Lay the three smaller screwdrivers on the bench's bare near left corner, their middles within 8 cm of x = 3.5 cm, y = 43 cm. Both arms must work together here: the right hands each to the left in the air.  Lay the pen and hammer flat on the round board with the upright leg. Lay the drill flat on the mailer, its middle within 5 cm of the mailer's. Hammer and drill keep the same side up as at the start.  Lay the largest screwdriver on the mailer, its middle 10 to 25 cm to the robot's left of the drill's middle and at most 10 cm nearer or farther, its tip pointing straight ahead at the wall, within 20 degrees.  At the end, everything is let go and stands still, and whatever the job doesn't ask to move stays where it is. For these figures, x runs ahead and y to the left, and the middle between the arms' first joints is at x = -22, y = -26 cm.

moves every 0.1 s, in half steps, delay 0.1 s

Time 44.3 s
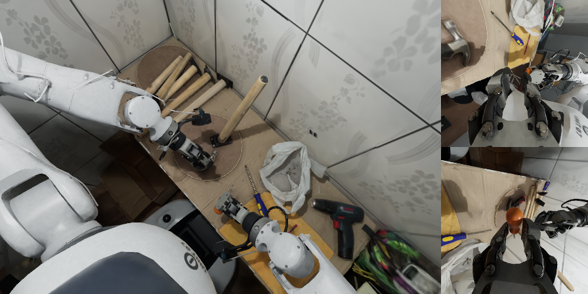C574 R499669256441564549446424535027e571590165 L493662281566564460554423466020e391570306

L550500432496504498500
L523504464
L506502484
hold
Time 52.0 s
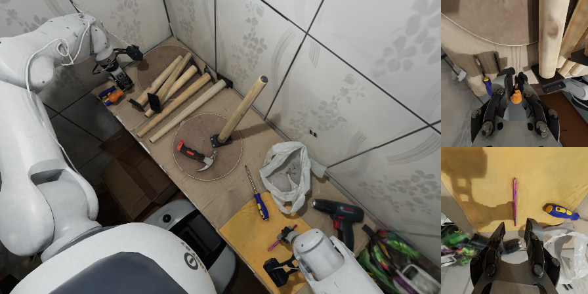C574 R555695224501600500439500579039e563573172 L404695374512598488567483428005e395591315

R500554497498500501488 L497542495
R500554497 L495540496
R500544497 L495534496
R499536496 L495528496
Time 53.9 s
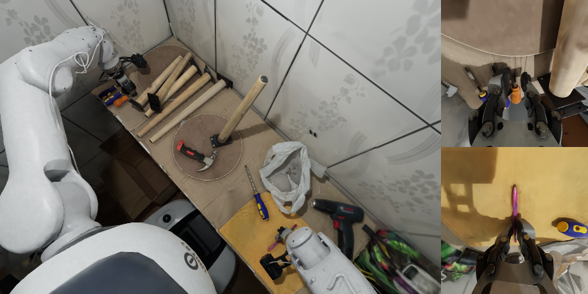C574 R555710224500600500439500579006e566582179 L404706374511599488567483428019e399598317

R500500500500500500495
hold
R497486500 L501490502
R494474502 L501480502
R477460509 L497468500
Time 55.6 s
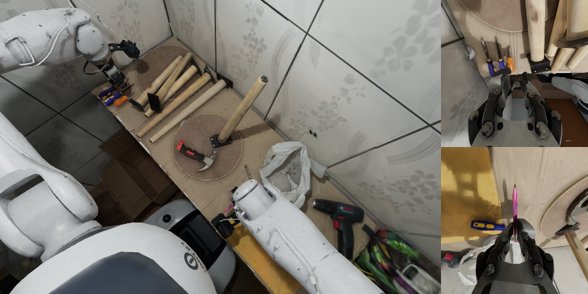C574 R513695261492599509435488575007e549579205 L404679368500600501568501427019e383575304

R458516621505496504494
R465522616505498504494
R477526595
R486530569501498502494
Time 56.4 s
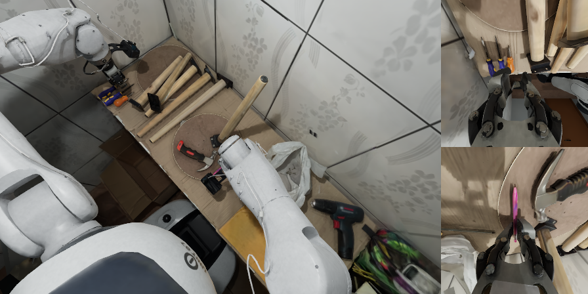C574 R504704293489599513433483572007e533596223 L404679368500600501568501427019e383575304

R497514500
R500504500
R501500502
hold
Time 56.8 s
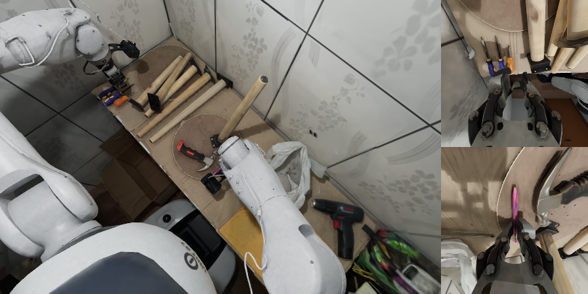C574 R504706293489599512433483572007e532598224 L404679368500600501568501427019e383575304

hold
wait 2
R500500500501500502519
R500500500501500502519
R502500499500500500515
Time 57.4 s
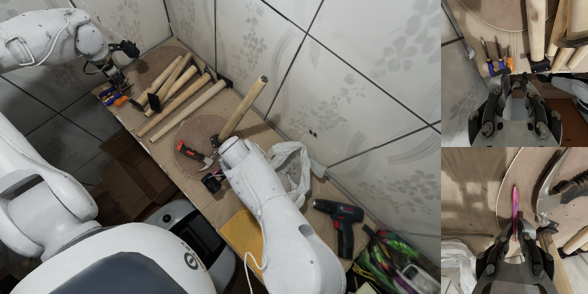C574 R503706293488598513433483572016e532598224 L404679368500600501568501427019e383575304

hold
hold
hold
hold
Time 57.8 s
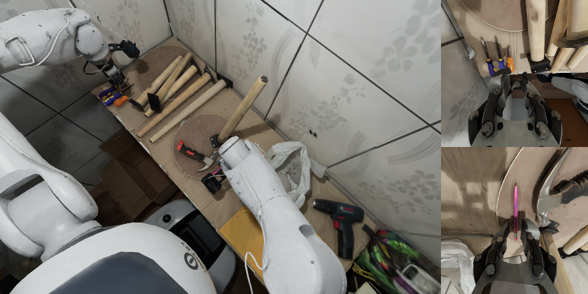C574 R504706293488598513433483572024e532597224 L404679368500600501568501427019e383575304

R500486497
R502474496
R513464484503492493500
R521464470504482488500
R535466446502462479500
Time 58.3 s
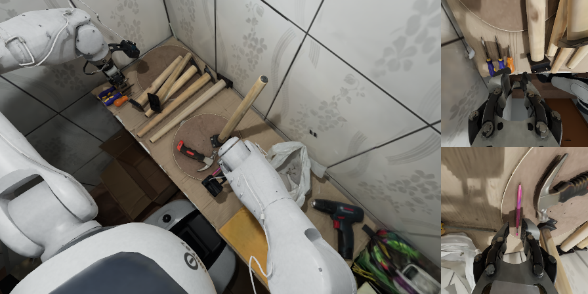C574 R505701290491599513429484569024e533592222 L404679368500600501568501427019e383575304

R548470426502448469500
R557474408498440462500e511428463
R560476401494436460500e509432461
R557478398491434463500
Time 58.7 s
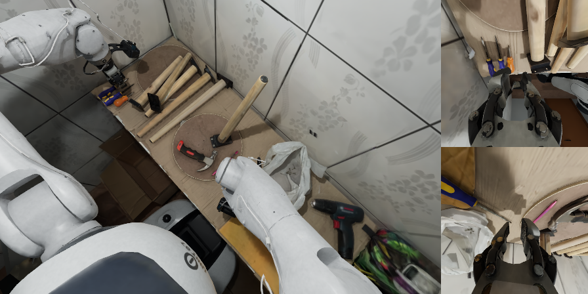C574 R515696276509599513407504537024e534578216 L404679368500600501568501427019e383575304

R558480395488434462500
R563482396484438460500
R562484397481440460500e478454476
R552494421484458470500e500480483
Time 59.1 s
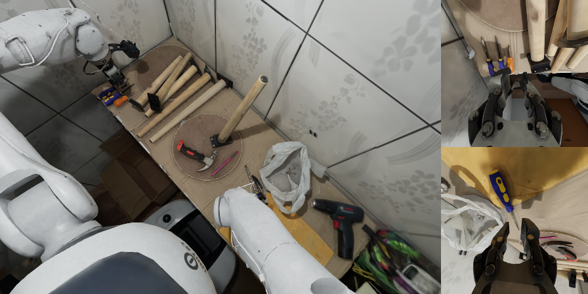C574 R527692255530594514406532489024e530566211 L404679368500600501568501427019e383575304

R537506444488474484500
R520506473494488492500
R506502488
hold
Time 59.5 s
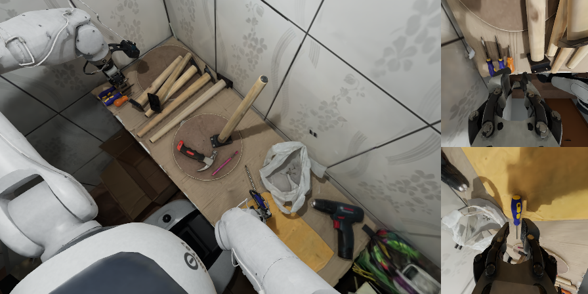C574 R533693246538591514413541471024e529563209 L404679368500600501568501427019e383575304

hold
hold
R506520505500500500518 L500500500500500500540
R514540512500502500518 L500500500500500500540
R518548512500502500511e534552520 L500500500500500500540
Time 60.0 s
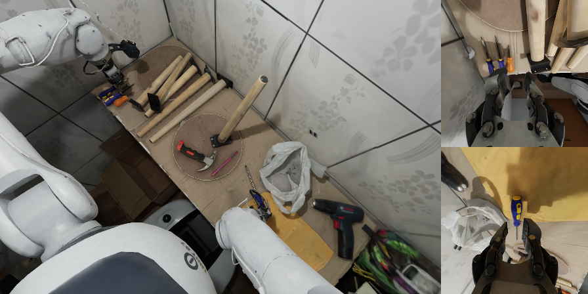C574 R534695247538591514413541471035e530565210 L404679368500600501568501427041e383575304

R519548509e542554514 L500500500500500500529
R512542504 L500500500500500500518
R511534502 L500500500500500500507
R511524505
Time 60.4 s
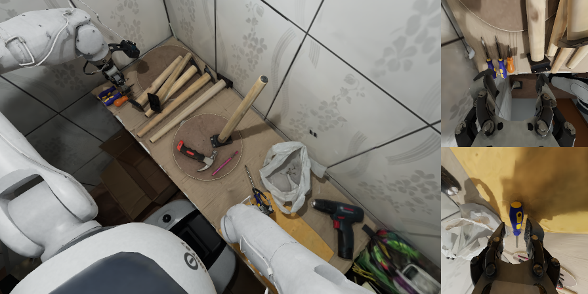C574 R537703248539591513413541472041e535574213 L404679368500600501568501427079e383575304

R508520504e526528499
R505512504e525520494
R500506500
hold
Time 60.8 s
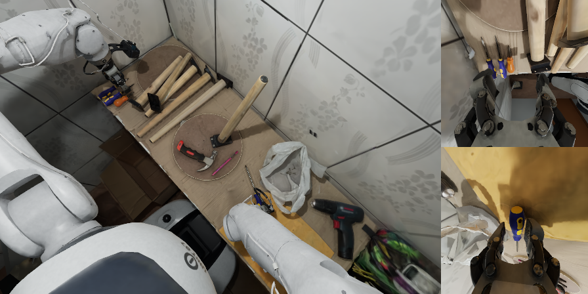C574 R539706249539591513413541471041e538578214 L404679368500600501568501427079e383575304

hold
hold
R500500503500500500460
R498500501500500500460
R500500500500500500472
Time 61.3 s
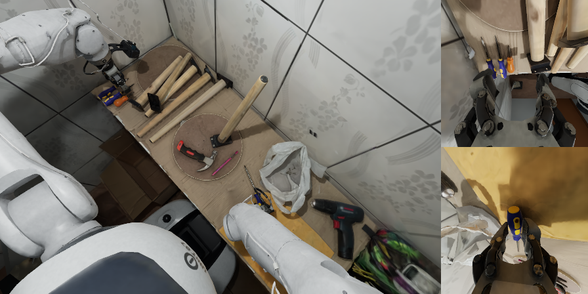C574 R539706249539591513413541472029e538578214 L404679368500600501568501427079e383575304

R500500500500500500472
R500500500500500500472
R496486498
R492472496
R477462482501508504490
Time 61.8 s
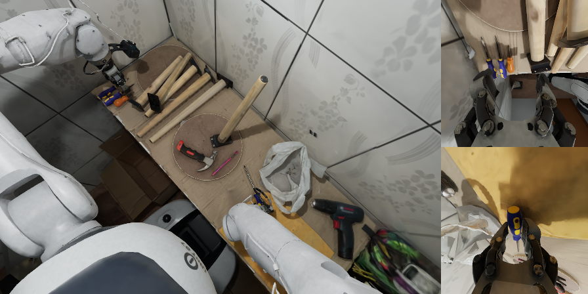C574 R538705249539591513413541471029e539577213 L404679368500600501568501427079e383575304

R461458469500516507490e518474470
R429468442499536516490
R405480422501552522490
R402502420500566524490
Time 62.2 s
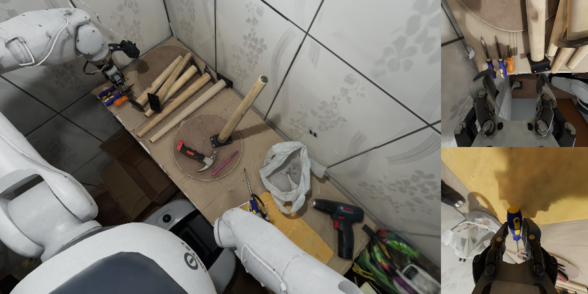C574 R528698240535594506407535490029e543574208 L404679368500600501568501427079e383575304

R410514429500576524490e528540497
R436518448500580517490e496512512
R457516460500586510490
R478516476499582506490
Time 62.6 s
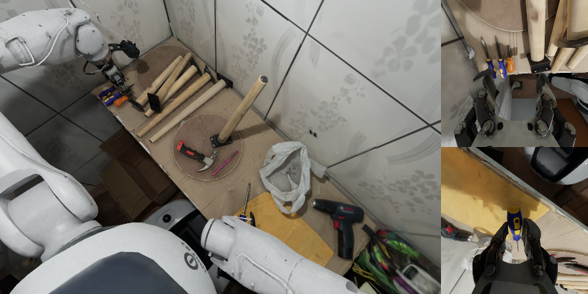C574 R514700228521598493409522536029e548580207 L404679368500600501568501427079e383575304

R491516487500574503490e474486516
R503516505500550500490e456466524
R523512515501526494490
R515516511500512497490
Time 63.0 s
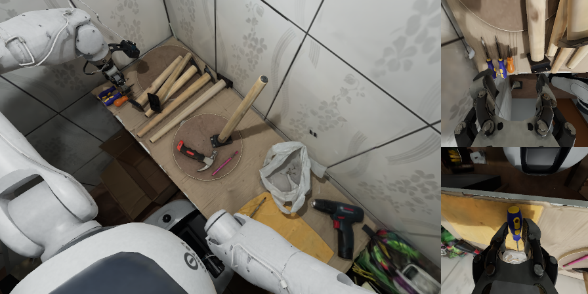C574 R512703227514598485432520571029e545580209 L404680368500600501568501427079e383575304

R507520503e472494520
R500514500e473490517
R506504501
R504500502
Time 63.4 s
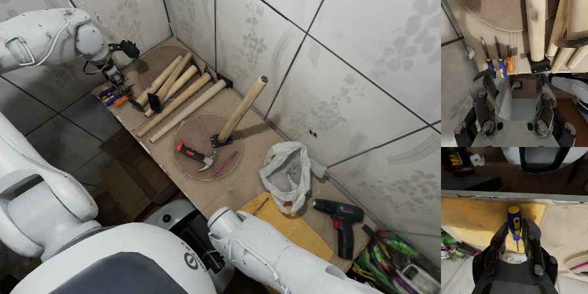C574 R513706227514598485434521573029e542579212 L404680368500600501568501427079e383575304

hold
hold
R501500502500500500532
R500500500500500500532
R500500500500500500527
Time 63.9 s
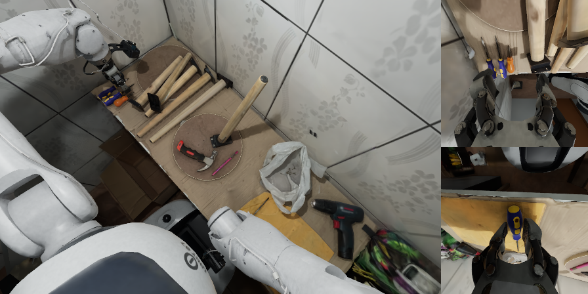C574 R513706228514598485435521573042e542579212 L404680368500600501568501427079e383575304

R500500500500500500508
hold
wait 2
R498488501
R498474504
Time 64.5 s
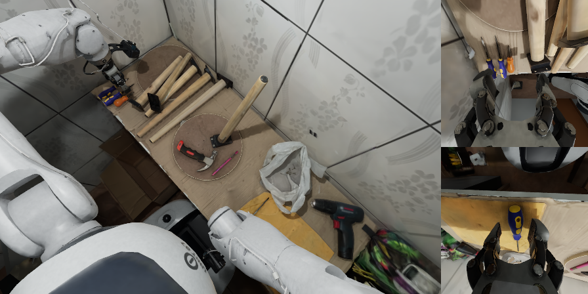C574 R513705228514598485435521573059e542578211 L404680368500600501568501427079e383575304

R510458503500494503500
R524450503502486506500e494442465
R564454501504476509500e511436440
R603458496504466509500
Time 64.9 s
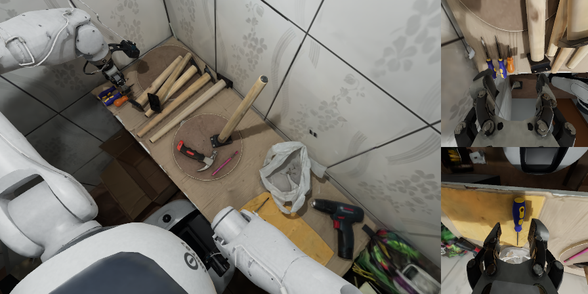C574 R516698228511598487428518567059e543571206 L404680368500600501568501427079e383575304

R623470493504468509500
R627476496504470509500
R634482498504472509500
R638484500505474507500
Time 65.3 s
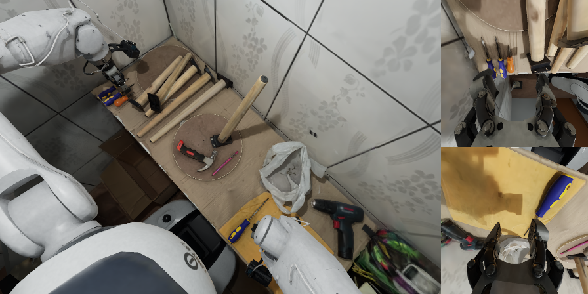C574 R539692228506599492411509546059e549564191 L404680368500600501568501427079e383575304

R639488502505478507500
R636488504505480507500
R637492506505480504500
R634496505505480504500
